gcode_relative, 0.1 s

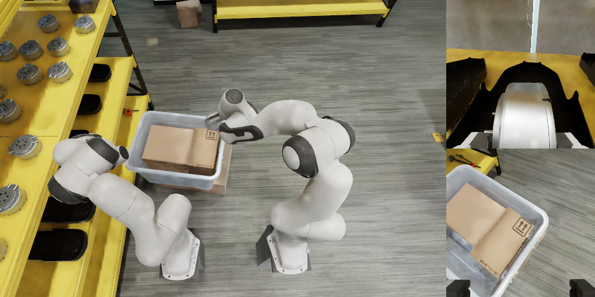R 537 22 241, 31 14 -94, 43 -90 0, 76. L 356 734 77, -10 86 -50, 99 12 0, 44. Camera -196 50 1261, 49 -2 -87, -5 -100 -1

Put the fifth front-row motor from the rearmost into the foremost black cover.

T1 G91 G1 X0.0 Y0.0 Z0.0 A0.0 B0.0 C0.0 S78.0
T2 G91 G1 X0.0 Y0.0 Z0.0 A0.0 B0.0 C0.0 S0.0
